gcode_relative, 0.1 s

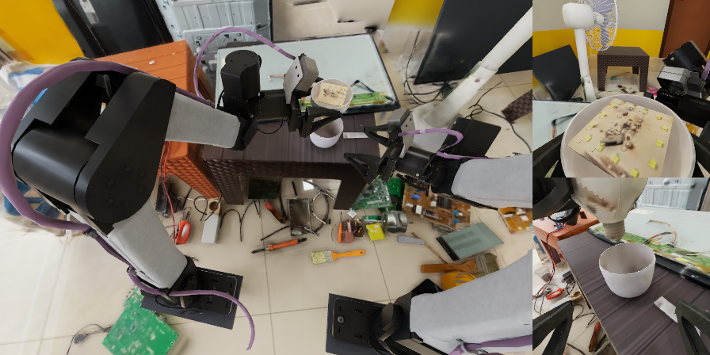R 358 -127 62, 44 87 -23, 87 -48 -13, 89. L 397 -41 150, 28 -96 -8, -96 -29 2, 78. Camera 48 -6 512, 40 15 -91, 18 -98 -9

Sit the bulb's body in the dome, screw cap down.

T1 G91 G1 X0.0 Y-0.2 Z0.9 A-0.1 B-0.2 C0.0 S89.4
T2 G91 G1 X0.3 Y0.9 Z-0.4 A-0.1 B0.2 C0.3 S57.9
